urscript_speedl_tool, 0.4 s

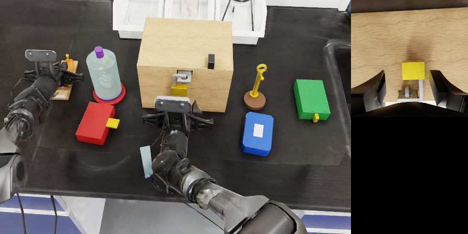R 12 700 522, 8 26 96, -99 -4 10, 57. L -341 768 714, 6 40 92, -100 0 7, 0. Camera 816, 0 82 57, 100 0 0

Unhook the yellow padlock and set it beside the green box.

speedl(in_tool([0.000, 0.003, 0.000, -0.01, 0.01, -0.01]), a=5) # right
rq_move(88) # right
speedl(in_tool([0.000, 0.000, 0.000, 0.00, 0.00, 0.00]), a=5) # left
rq_move(255) # left
